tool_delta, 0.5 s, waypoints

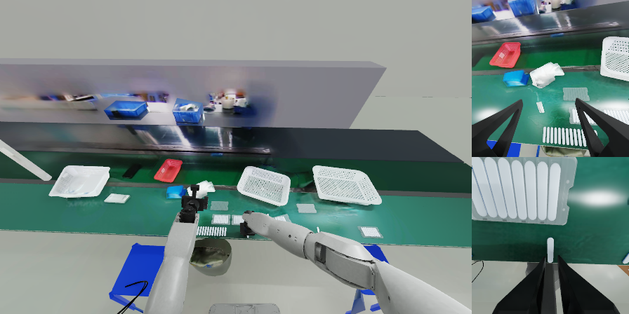R 76 991 329, 2 100 -1, 100 -2 3, 20. L -222 764 446, -7 61 79, 99 12 -1, 89. Base. Camera 1014, 0 70 71, 100 0 0

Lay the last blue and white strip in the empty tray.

R503498498500500500501 L500500500500499500501 B500500500
